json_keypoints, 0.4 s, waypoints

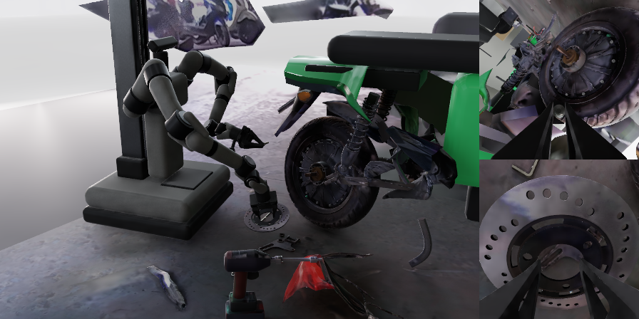R 450 -66 122, 7 28 -96, 93 33 17, 49. L 361 128 341, 96 -5 -27, -15 73 -67, 15. Camera 927 -1647 956, -33 88 -34, 94 35 0
{"right": {"points": [441.6, -100.3, 237.3, 418.5, -77.8, 116.7, 482.3, -55.2, 128.2]}, "left": {"points": [245.5, 135.0, 374.1, 358.2, 141.0, 329.8, 363.4, 115.9, 352.9]}}

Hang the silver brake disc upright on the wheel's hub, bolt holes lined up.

{"right": {"points": [453.1, -108.1, 255.1, 427.3, -52.2, 143.3, 511.3, -42.3, 162.6]}, "left": {"points": [245.5, 135.0, 374.1, 358.5, 139.5, 331.2, 363.1, 117.4, 351.5]}}
